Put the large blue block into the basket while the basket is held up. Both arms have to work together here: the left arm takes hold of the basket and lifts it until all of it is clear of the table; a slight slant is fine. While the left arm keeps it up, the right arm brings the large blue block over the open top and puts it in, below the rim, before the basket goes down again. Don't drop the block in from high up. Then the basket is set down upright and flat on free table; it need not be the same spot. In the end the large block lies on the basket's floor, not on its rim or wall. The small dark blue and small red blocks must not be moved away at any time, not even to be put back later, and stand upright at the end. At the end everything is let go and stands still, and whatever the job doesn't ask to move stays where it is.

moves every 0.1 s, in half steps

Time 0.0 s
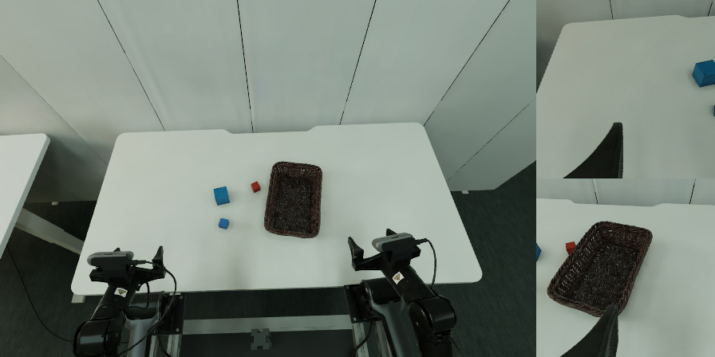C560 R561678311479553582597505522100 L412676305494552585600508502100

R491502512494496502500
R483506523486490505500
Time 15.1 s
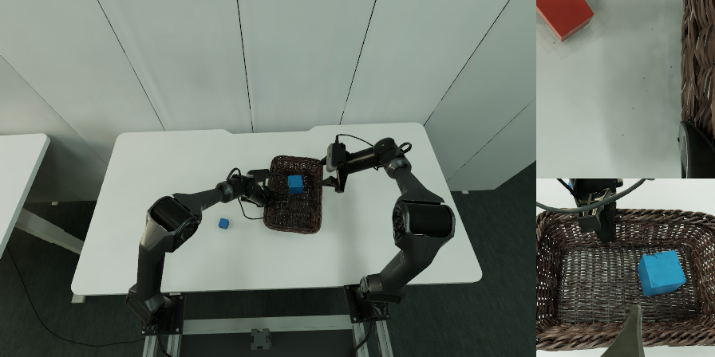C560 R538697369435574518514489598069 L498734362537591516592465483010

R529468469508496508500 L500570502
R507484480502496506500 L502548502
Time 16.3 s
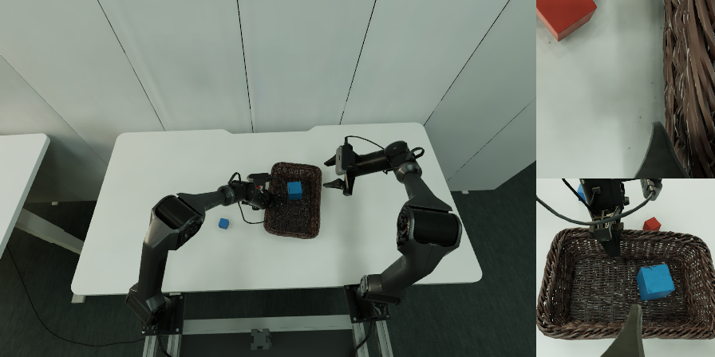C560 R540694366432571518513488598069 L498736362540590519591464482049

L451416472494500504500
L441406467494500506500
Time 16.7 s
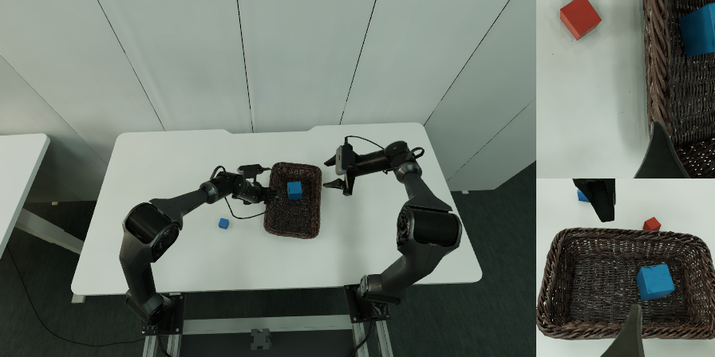C560 R540694366432571518513488598069 L492718359541589520591463482049

L459464474492500508500
L473494481492500508500
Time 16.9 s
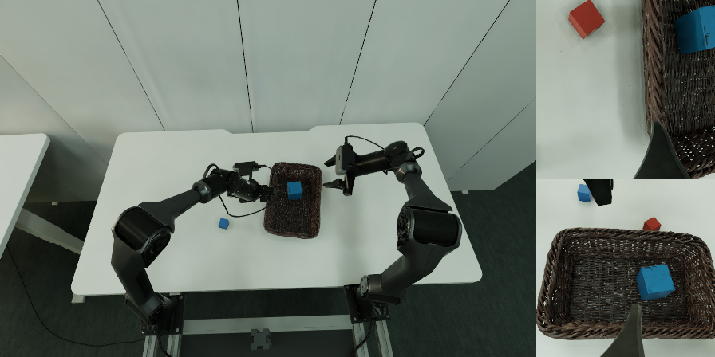C560 R540694366432571518513488598069 L490714358541589519591463482049

L481510485492500508500
L484512489494500506500
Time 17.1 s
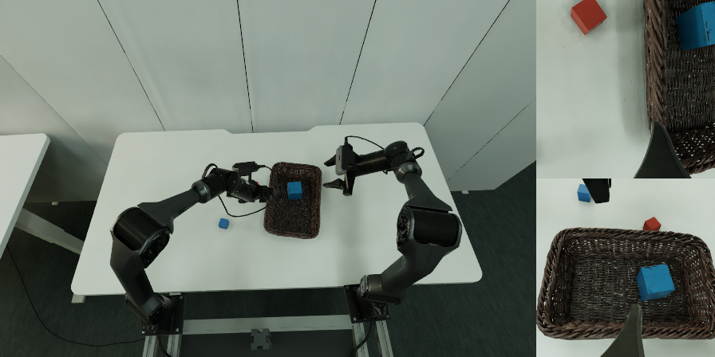C560 R540694366432571518513488598069 L489713358540590519591463482049

L486512491496500506500
L486512491496500506500
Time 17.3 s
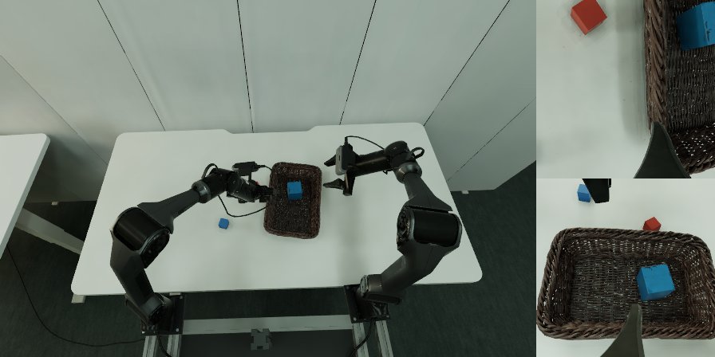C560 R540694366432571518513488598069 L489713357540590519591463482049

L486514491496500506500
L488512491496500504500
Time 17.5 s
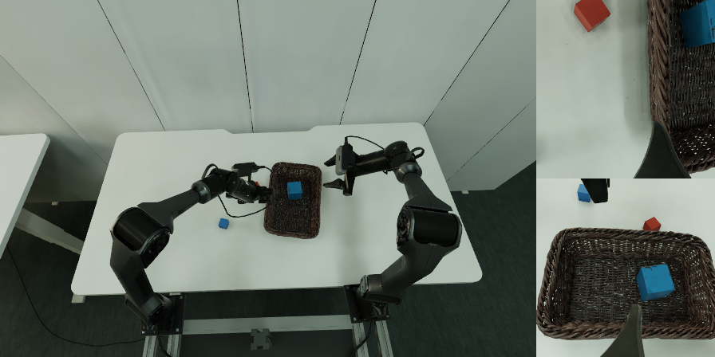C560 R540694366432571518513488598069 L489714357539590518592464483049

L492508494
L496504498
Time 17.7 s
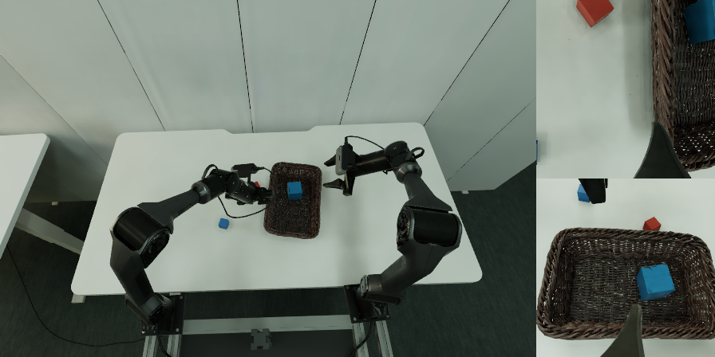C560 R540694366432571518513488598069 L488715356538591517592465483049

hold
hold
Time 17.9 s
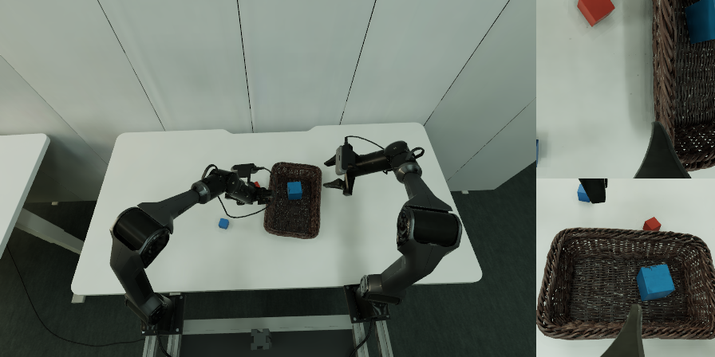C560 R540694366432571518513488598069 L488715356538591517592465483049

hold
hold
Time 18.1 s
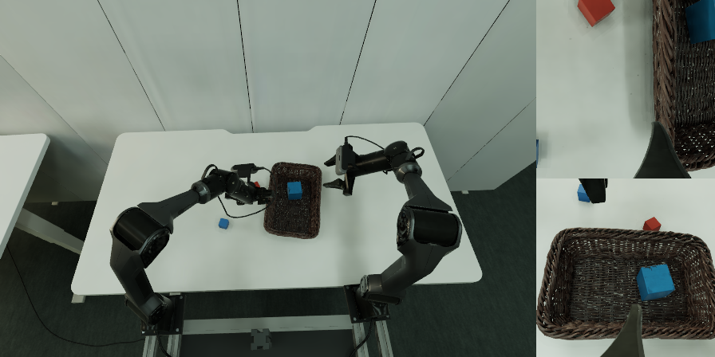C560 R540694366432571518513488598069 L488715356538591517592465483049

hold
hold
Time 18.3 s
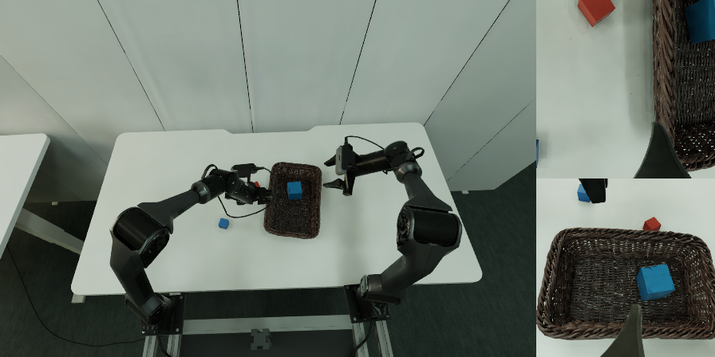C560 R540694366432571518513488598069 L488715356538591517592465483049

hold
hold
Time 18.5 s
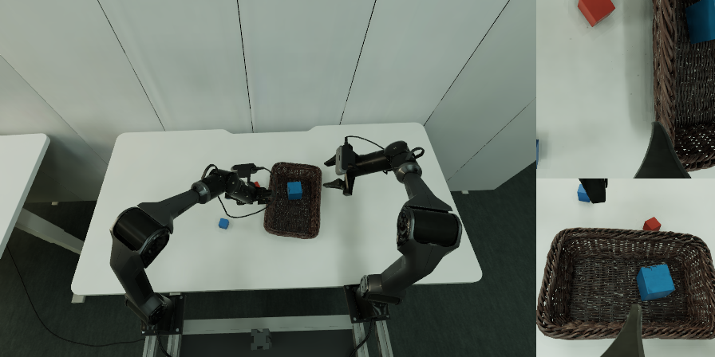C560 R540694366432571518513488598069 L488715356538591517592465483049

hold
hold
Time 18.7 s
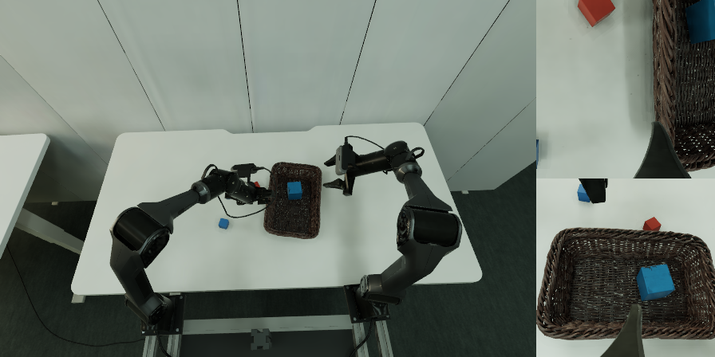C560 R540694366432571518513488598069 L488715356538591517592465483049

hold
hold
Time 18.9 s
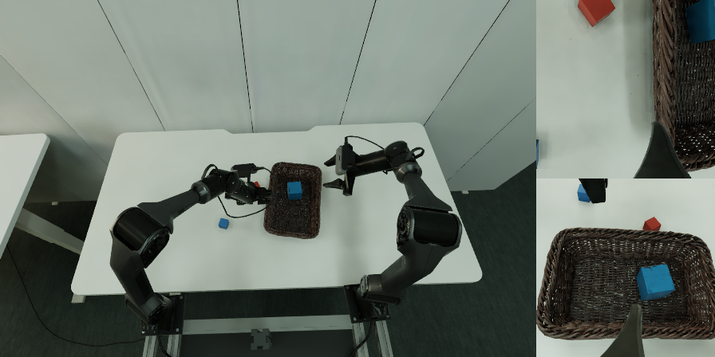C560 R540694366432571518513488598069 L488715356538591517592465483049

done
